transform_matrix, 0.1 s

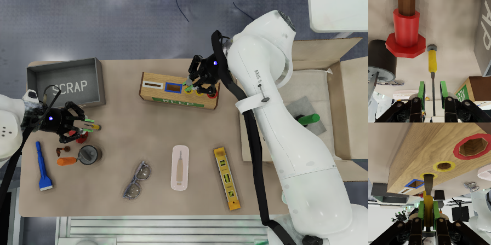R 656 -3 138, -27 66 -70, -92 -38 0, 16. L 524 337 89, -6 -57 -82, 99 -10 0, 27. Camera 445 -2 904, 11 1 -99, 1 -100 -1
right matrix: 0.267 -0.925 -0.272 0.656 -0.644 -0.381 0.664 -0.003 -0.717 -0.002 -0.697 0.138; gripper: 0.016
left matrix: 0.081 0.995 -0.060 0.524 0.816 -0.101 -0.569 0.337 -0.572 -0.003 -0.820 0.089; gripper: 0.027

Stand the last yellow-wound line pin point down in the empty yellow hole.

right matrix: 0.268 -0.926 -0.267 0.656 -0.642 -0.378 0.667 -0.003 -0.719 -0.008 -0.695 0.125; gripper: 0.000
left matrix: 0.081 0.995 -0.059 0.526 0.815 -0.101 -0.570 0.338 -0.573 -0.002 -0.819 0.089; gripper: 0.000
